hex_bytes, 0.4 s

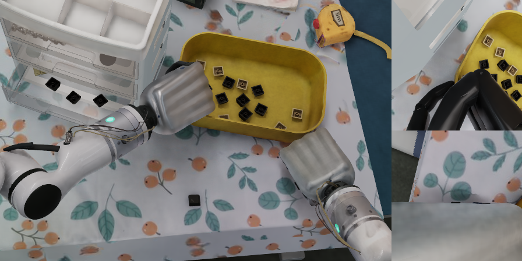R 268 857 310, -2 100 -3, -46 2 89, 25, tips -11 98 113, -27 120 138, -27 80 81, -39 88 64, -56 85 55. L 65 818 430, 4 92 38, 92 -19 35, 2, tips 2 100 106, 23 107 136, 24 80 83, 37 88 66, 53 88 56. Camera 866, 10 90 41, 99 -11 0

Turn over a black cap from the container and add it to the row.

7F47FD8077F847781AB15800800800800800800800800800800800800800800800800800800800800800FFF800800800800800800800800800800800800800800800
